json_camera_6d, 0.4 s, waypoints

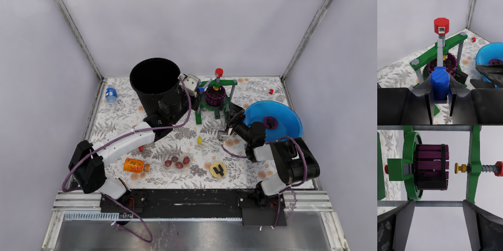R 186 -74 946, -67 -64 38, -2 -50 -86, 72. L 47 -138 816, 59 -69 42, 81 51 -30, 16. Camera 961, -1 -51 -86
{"right": {"position": [0.186, -0.074, 0.946], "rotation": [-0.744, 0.584, -0.326, -0.017, -0.504, -0.864], "gripper": 0.072}, "left": {"position": [0.047, -0.138, 0.816], "rotation": [0.006, -0.519, -0.855, 0.808, 0.506, -0.302], "gripper": 0.016}}

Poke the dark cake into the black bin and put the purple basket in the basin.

{"right": {"position": [0.178, -0.066, 0.950], "rotation": [-0.708, 0.604, -0.366, -0.017, -0.533, -0.846], "gripper": 0.072}, "left": {"position": [0.047, -0.138, 0.816], "rotation": [0.005, -0.519, -0.855, 0.808, 0.506, -0.302], "gripper": 0.000}}
